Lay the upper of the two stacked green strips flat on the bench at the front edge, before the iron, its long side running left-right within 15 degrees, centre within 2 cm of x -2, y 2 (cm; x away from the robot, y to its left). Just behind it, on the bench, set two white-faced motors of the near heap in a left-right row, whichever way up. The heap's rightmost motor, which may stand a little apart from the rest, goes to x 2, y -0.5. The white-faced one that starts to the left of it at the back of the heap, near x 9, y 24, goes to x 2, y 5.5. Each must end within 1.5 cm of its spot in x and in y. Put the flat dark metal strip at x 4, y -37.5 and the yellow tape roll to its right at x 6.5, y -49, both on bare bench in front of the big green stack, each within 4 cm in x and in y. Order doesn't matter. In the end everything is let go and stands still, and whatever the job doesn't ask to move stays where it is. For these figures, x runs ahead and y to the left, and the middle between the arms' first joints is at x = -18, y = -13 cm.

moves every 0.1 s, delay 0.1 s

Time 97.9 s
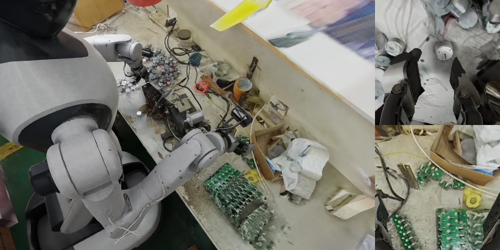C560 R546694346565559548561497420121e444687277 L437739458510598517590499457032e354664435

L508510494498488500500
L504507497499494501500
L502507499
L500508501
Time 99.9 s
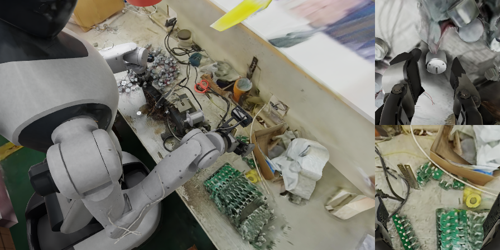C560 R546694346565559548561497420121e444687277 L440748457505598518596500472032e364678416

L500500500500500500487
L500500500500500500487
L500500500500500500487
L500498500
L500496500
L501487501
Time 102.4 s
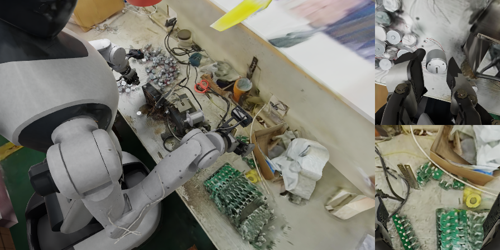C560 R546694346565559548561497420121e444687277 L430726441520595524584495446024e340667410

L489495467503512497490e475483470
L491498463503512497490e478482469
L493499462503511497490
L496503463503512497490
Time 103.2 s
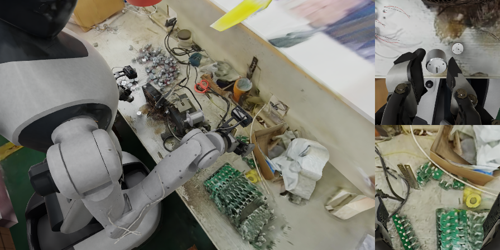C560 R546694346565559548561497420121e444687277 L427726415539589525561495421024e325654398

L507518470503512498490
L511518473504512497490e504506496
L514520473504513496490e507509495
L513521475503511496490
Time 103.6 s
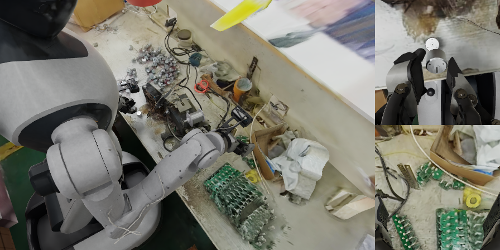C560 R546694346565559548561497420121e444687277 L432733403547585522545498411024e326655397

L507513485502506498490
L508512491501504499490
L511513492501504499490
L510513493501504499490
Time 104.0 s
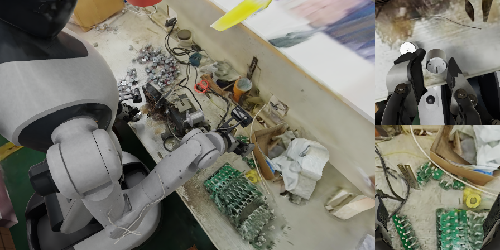C560 R546694346565559548561497420121e444687277 L435740397552583520537499407024e329658396

L509510494501503498490
L506506497
L504506498
L505506499
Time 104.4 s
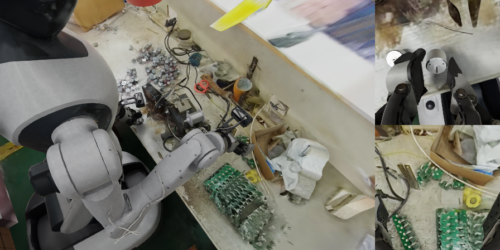C560 R546694346565559548561497420121e444687277 L438743395554582519534499406024e331661396

L505506499
L506505499
L505505499
L505505499
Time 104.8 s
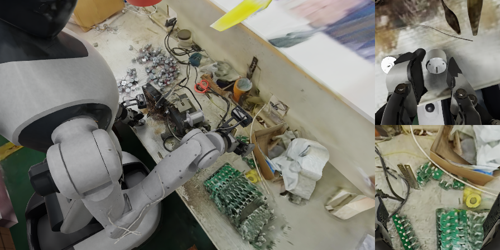C560 R546694346565559548561497420121e444687277 L440746395554582519534500406024e333663395

L504504499
L503502499
hold
hold
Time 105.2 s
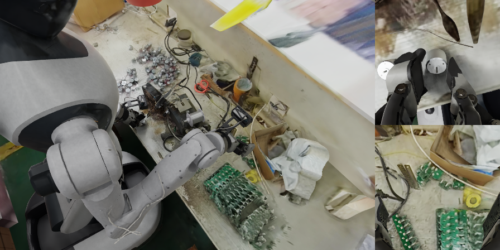C560 R546694346565559548561497420121e444687277 L441747395554582519534500406024e335664395

hold
L501500499500501500514
L500500499500501500508
L499500500500500500505
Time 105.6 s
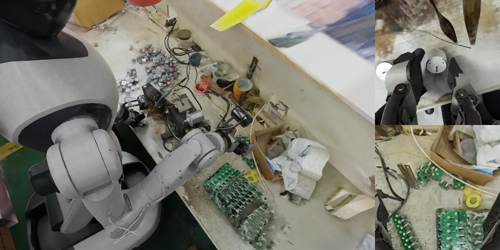C560 R546694346565559548561497420121e444687277 L441747395554582519533500406029e335664395

hold
hold
hold
L495494499
L491487497
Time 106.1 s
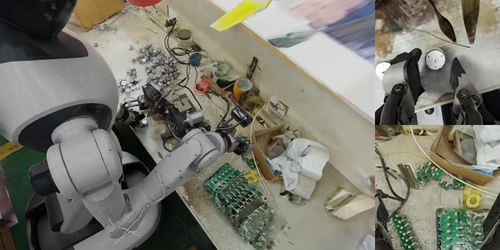C560 R546694346565559548561497420121e444687277 L441747395554582519533499406032e334664395

L489482498
L488481499
L487477505
L486474510
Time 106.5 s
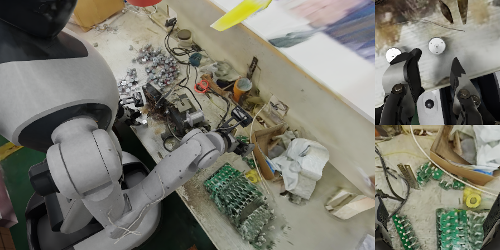C560 R546694346565559548561497420121e444687277 L437739394554582518533499406032e330659396

L492483508
L497495502
hold
hold
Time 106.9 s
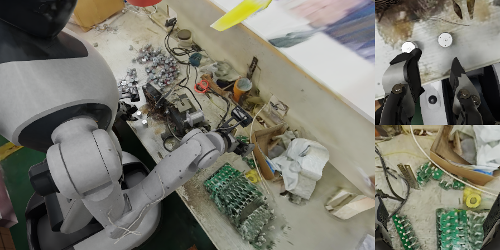C560 R546694346565559548561497420121e445687278 L434734396554582519533499406032e326655399

R501511511497496502460 L496496513500502502500
R502521522495493504460 L493492525500503503500
R502516517496495503460 L497492523
R503516516496494503460 L496493522500503501500
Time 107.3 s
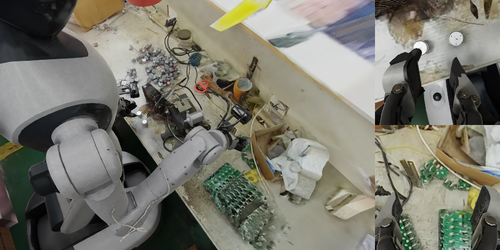C560 R546699351561563549565497424084e448687279 L433733402552583517531500405032e325653403

R503522522494492505460 L493492526499504502500
R503526526493491506464 L493489535501504502500
R503516519496494503480 L496492524501503502500
R503516518496495503492 L495492524501503502500
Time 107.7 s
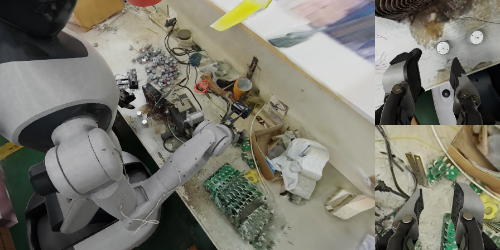C560 R547707359551570550573495431032e456687283 L430730411551585513526499404032e324648410

R502522523494492504500 L494491527500504502500
R502525527494491505500 L493489535501504502500
R502516519496494504500 L495492524501503502500
R502517519496494504500 L495492525501503502500
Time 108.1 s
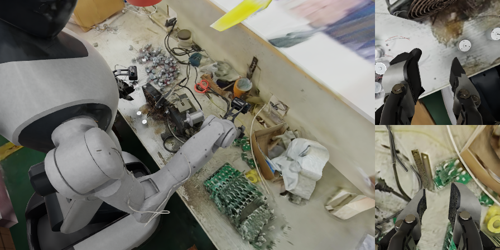C560 R548715367542576549579495439028e463685289 L428726422549587510521499402032e323643417

R503522524495493505500 L494491527500504502500
R502525528494492505500 L492489535501504502500
R502515520496494503500 L494493525501503502500
R502516520496494503500 L494493526501502502500e499495503
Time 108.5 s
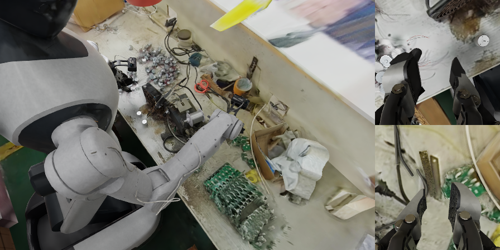C560 R549724375533582547585496448028e470683296 L425723432548588507516499401032e322638421

R503520522495493504500 L493493526500503503500e499495503
R502520523495493505500 L493492530501502502500
R503515519496494504500 L495493524501503502500
R502508512498496502500 L496496515
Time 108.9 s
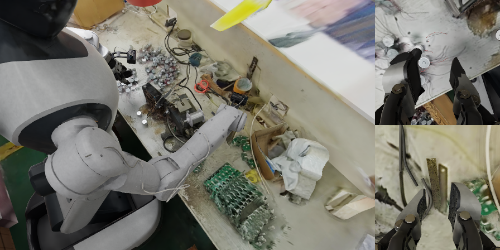C560 R550732383524587544590498456028e476679303 L423720441545589505512499401032e322636423

R501506510498497501500 L497497512
R501508510497497501500 L497497511500501501500
R500508510498497502500 L497497512
R500506509499497502500 L498497510500501501500
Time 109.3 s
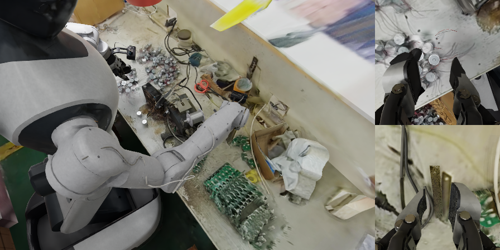C560 R550735387520589542592498460028e480676308 L422718446544590504510500401032e322635425

R500505507 L498498507
R500504507499498501500 L498498507501501501500
R500504506 L498498507
R501504506498498501500 L498498507500501500500
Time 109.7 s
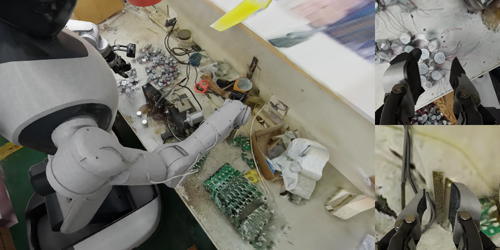C560 R550737389517590541593499463028e482673311 L421718448543590504509500400032e322635425

R500504505 L498499506
R500501504 L499500504
hold
hold
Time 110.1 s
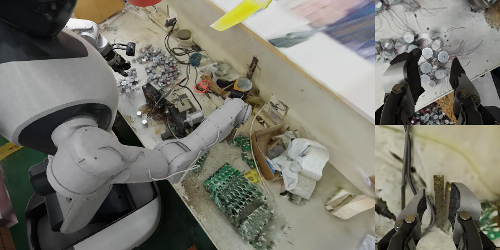C560 R550739391516590540593500464028e483671313 L421717450543590503508500400032e322634426

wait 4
R500510499500498500500
R500517498500496500500
R499515496
R501512497
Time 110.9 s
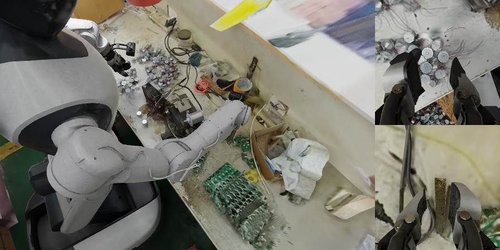C560 R550742391514590541595500468028e484671314 L421717450543590503508500400032e322634426

R501511498
R499511498
R499507500
R500505500
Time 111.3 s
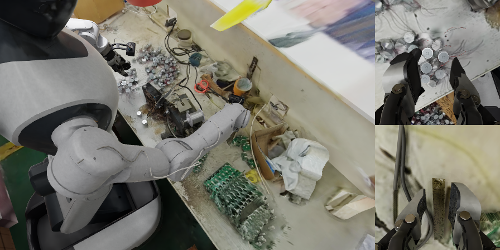C560 R550747390514590541595500468028e485670314 L421717450543590503508500400032e322634426

R500505500
R500507500
R499507500
R499506500
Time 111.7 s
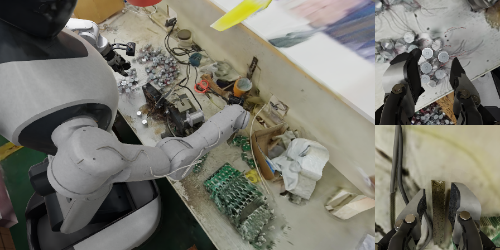C560 R550749390514590541595500468028e485669315 L421717450543590503508500400032e322634426

R500503500
R499502499
R499502499
R499502499
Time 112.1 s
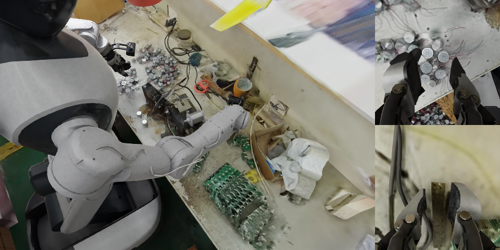C560 R550750391514590541595499468028e485669316 L421717450543590503508500400032e322634426

R499502498
R499502498
R499502498
R499502498
R499502498
R499502498
R499502498
R499502499
R499502499
R499502499500500500472
R499502499500500500472
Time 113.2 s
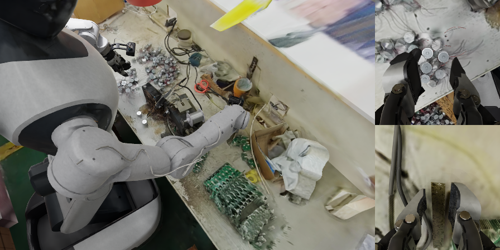C560 R551750391515590541595499468021e485669316 L421717450543590503508500400032e322634426

R498502499500500500485
R498502499499500500490
R499502499499500500490
R499501499499500501490
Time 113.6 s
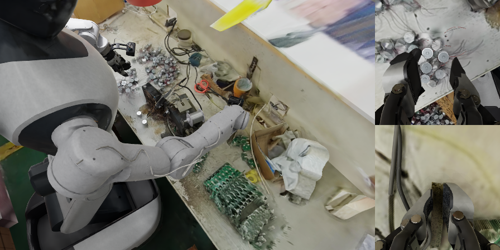C560 R550750391515590541595499468011e485669315 L421717450543590503508500400032e322634426

R499492499
R499483499
R502468502
R503460502
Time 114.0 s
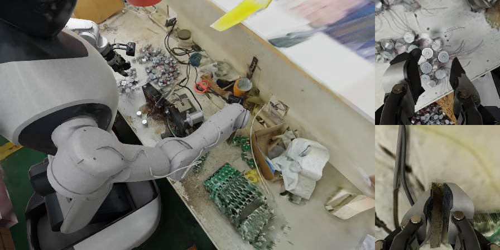C560 R549746390513591539595500468011e484670315 L421717450543590503508500400032e322634426

R503473503
R503489503
hold
R502498500
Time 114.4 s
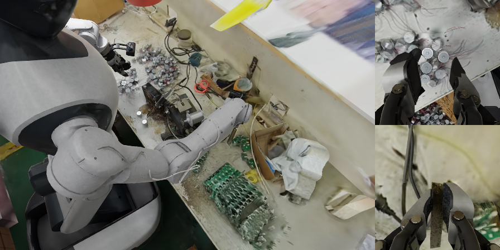C560 R550738390514591540595500468011e483672312 L421717450543590503508500400032e322634426

R502498500
R502497501
R502497501
R501497501
R502497501
R502497501
R502497501
R502497502
R502497502
R492497490501498499490
R481496480501495499490
R476499472501495500490
R477499472501495500490
R477499472500495500490
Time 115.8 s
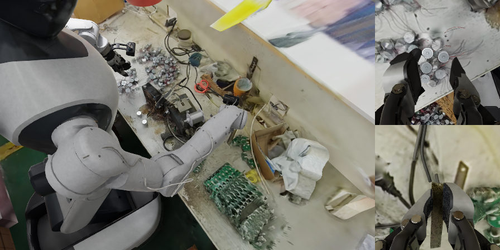C560 R542738382511590541597500475011e478678304 L421717450543590503508500400032e322634426

R486498482500497499490
R486498482501497499490
R481497478501495500490
R477499472500494500490
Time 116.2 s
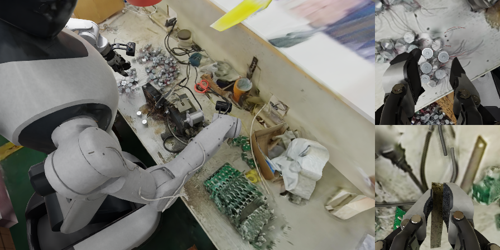C560 R534738374508590542598500481011e472682294 L421717450543590503508500400032e322634426

R486499482500497499490e495501474
R486499481500497499490e497499472
R481498477500495499490
R477499472500494500490
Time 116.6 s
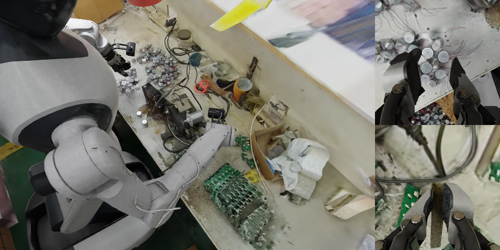C560 R526738365506590543599499487011e468683283 L421717450543590503508500400032e322634426

R485499481500496500490
R486499481500497499490
R480498478500495499490e496492465
R476499473500494500490e496488459
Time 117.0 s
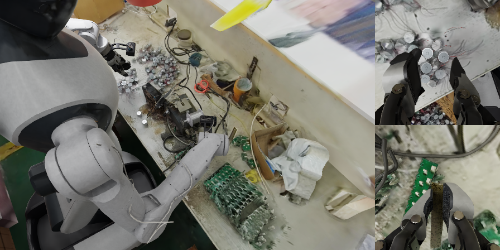C560 R520738358504590543600499493011e464683274 L421717450543590503508500400032e322634426

R486500480499496499490
R485501481500496500490
R481500478501495500490
R477501472500495500490
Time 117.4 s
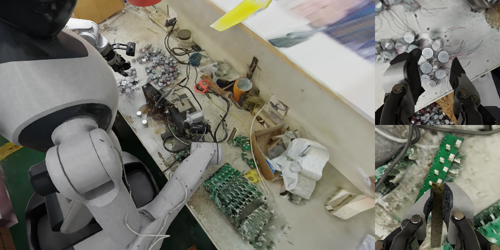C560 R510738348500590543600500501011e461679261 L421717450543590503508500400032e322634426

R485500482500497499490e497487475
R485502482500496499490e498484475
R480503477500494500490
R477504472499494500490
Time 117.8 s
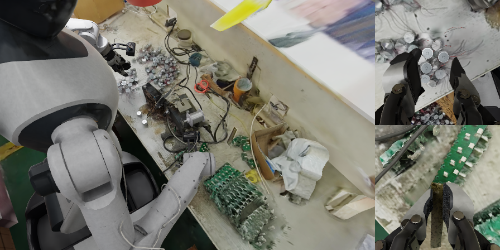C560 R503739340497590544600499508011e458674250 L421717450543590503508500400032e322634426

R485502481499497499490
R488505486500497500490
R489507488e501486486
R490509487500498500490e503485486
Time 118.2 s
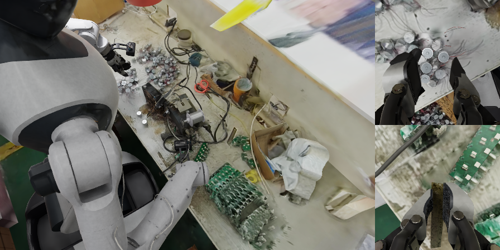C560 R496742332495590543599500513011e455669243 L421717450543590503508500400032e322634426

R491508488499497499490
R494504493
R497504497
R501505500
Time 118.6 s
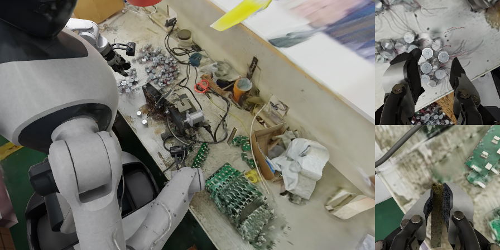C560 R493745328494590542599499516011e455665239 L421717450543590503508500400032e322634426

R501507501e506498500
R500506502e507498500
R502505500
R502505500
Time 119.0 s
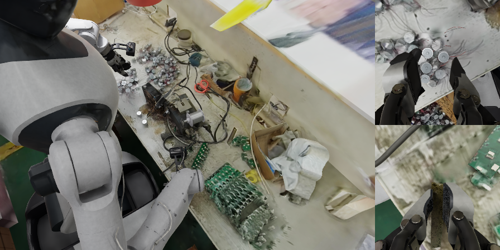C560 R492747328494590543599499516011e456664238 L421717450543590503508500400032e322634426

R502504501
R501501502
R502499502
R502499503
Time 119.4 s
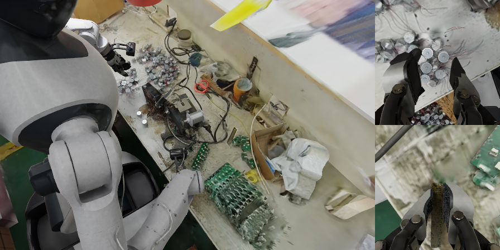C560 R492749328494590542599499516011e456665239 L421717450543590503508500400032e322634426

R502499502
R502499502
R502499502
R502499502
R501498502
R501499502
R501499502
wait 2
R500499500500499500518
R500499500500499500518
R500500500500500500514
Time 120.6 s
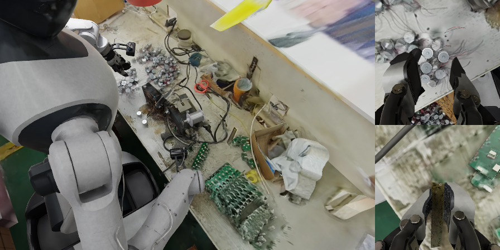C560 R492749328494590543599499516019e456665239 L421717450543590503508500400032e322634426

R501500500
hold
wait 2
R500492500
R500484500
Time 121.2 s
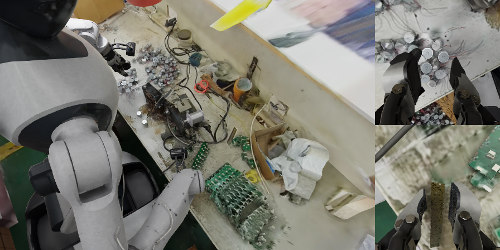C560 R492749328494590543599499516028e457665239 L421717450543590503508500400032e322634426

R502476501
R503473501
R504469501
R504467501
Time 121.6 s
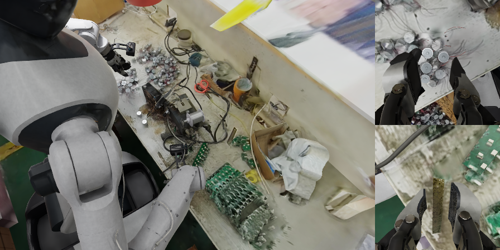C560 R493739328493590543599500516028e458662237 L421717450543590503508500400032e322634426

R503479501
R502492500
hold
hold
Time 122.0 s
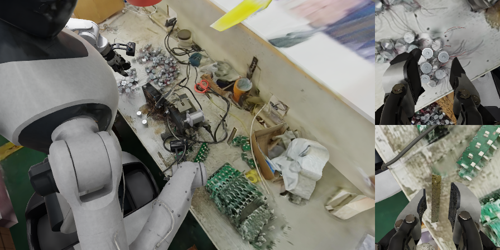C560 R493733329494590543599499516028e459659235 L421717450543590503508500400032e322634426

hold
R509490504498504501529
R517482509496509501529
R527478514497511500518
R530479514497511501500
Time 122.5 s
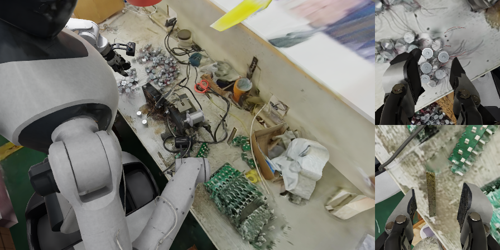C560 R498729330496592539600502507054e462661238 L421717450543590503508500400032e322634426

R528484511497510501500
R530488509497510501500e526501514
R534492505496511502500e530497514
R535494501495510500500
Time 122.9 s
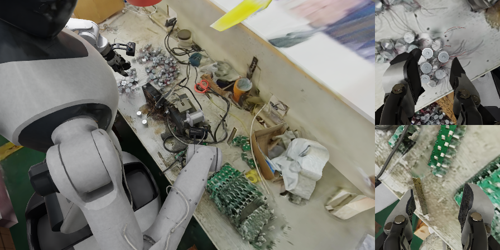C560 R509723333498594534600505491056e470665245 L421717450543590503508500400032e322634426

R535496501495510500500
R535499502496511502500e525496515
R537499502496511502500e527491514
R540499497495510500500
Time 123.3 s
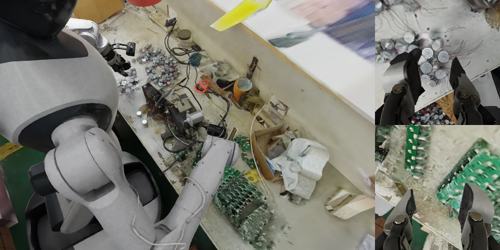C560 R522722333501596527597506476056e479664251 L421717450543590503508500400032e322634426

R539498498495511501500
R536499500496511501500
R536500501496511501500e524490518
R536502500495512502500e526486518
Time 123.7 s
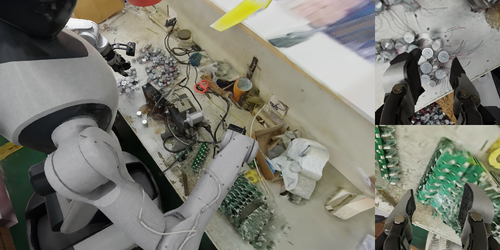C560 R537722332503598520592505460056e487664259 L421717450543590503508500400032e322634426

R536501497495510501500
R534505497495511501500
R533512496495513502500
R525511497496510502500e517488518
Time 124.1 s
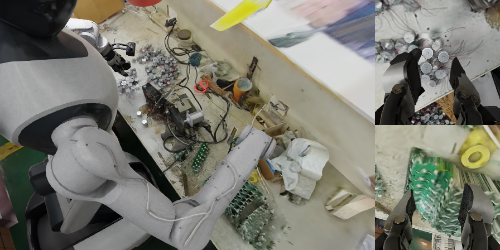C560 R551724330504599512584504445056e495660266 L421717450543590503508500400032e322634426

R521513496496509502500e516486514
R522515491495509501500
R518516492496509501500
R512513497497507501500
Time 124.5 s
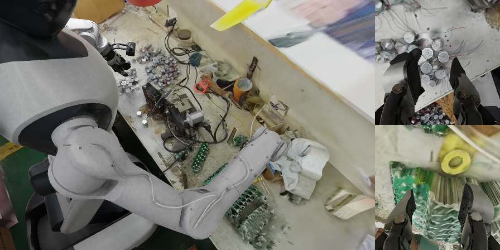C560 R559730327502600506575502434056e500657273 L421717450543590503508500400032e322634426

R509511498498505500500
R507509498498504500500e507492507
R505509497498503501500e507491505
R506506495
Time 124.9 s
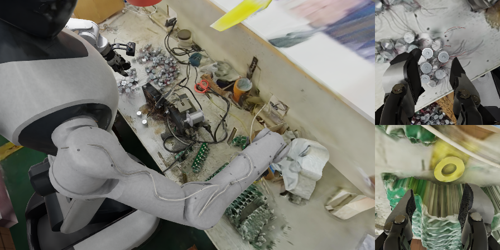C560 R562735326501600503570501429056e502656278 L421717450543590503508500400032e322634426

R505505497499502500500
R503505500499502500500
R503506499499502500500
R503506499499502500500e504494504
